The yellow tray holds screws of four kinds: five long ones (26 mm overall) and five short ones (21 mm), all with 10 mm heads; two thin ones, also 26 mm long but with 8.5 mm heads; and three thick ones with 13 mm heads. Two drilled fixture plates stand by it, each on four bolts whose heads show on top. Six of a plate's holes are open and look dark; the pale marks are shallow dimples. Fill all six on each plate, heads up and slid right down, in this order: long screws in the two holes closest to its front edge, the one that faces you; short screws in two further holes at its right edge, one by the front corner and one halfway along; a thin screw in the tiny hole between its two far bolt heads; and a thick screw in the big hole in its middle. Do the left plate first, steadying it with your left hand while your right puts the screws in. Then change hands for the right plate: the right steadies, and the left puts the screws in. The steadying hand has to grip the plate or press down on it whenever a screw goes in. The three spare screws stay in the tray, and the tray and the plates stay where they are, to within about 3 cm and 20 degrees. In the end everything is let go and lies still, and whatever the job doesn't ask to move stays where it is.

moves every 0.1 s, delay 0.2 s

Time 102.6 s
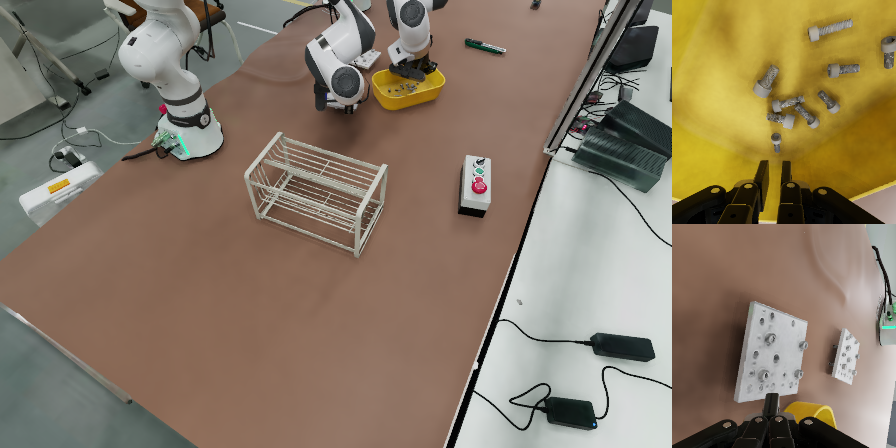C554 R508695519505565576504424564000e428560478 L573708566526584548412500548014e525604640

hold
hold
hold
hold
hold
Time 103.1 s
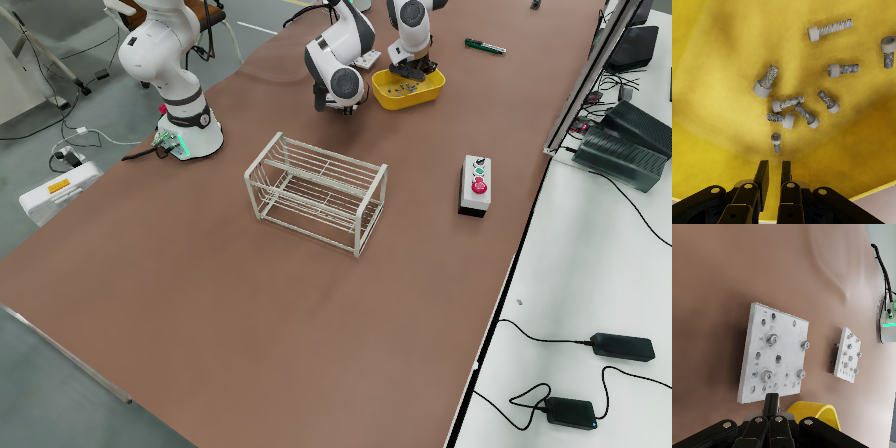C554 R508695519505565576504424564000e428560478 L573708566526584548412500547014e525604640

hold
R500505508 L501506500
R501510516 L501512500
R502513523 L501516500
R502512524 L501514500
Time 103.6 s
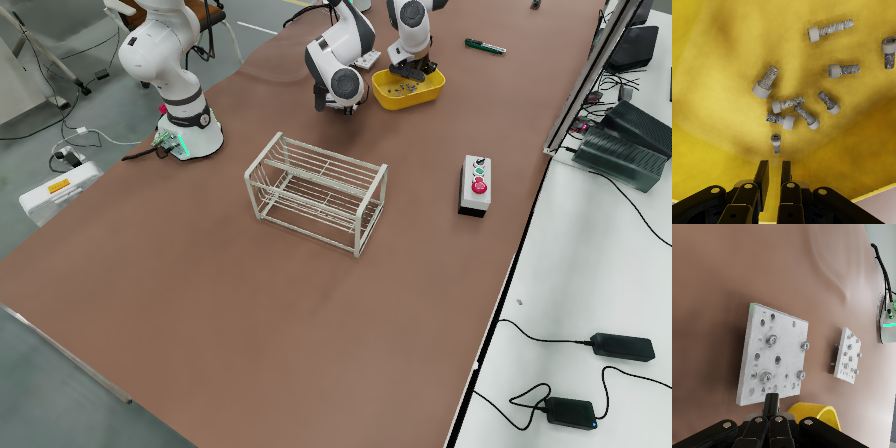C554 R508697522504565576505424564000e430561479 L573710567526584548412500548014e525604640

R502511517 L501509499
R502511511 L501508499
R502510504 L501508499
R501508501 L500507499
